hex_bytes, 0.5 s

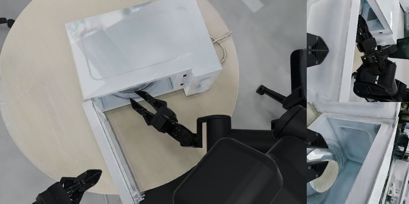R -57 959 251, -72 29 63, 58 -25 78, 26. L -169 878 -13, 72 47 51, 57 0 -82, 0. Camera 1097, 0 97 23, 100 0 0

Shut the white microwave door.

57A90D3397A4927296A1B800800800800800800FFF
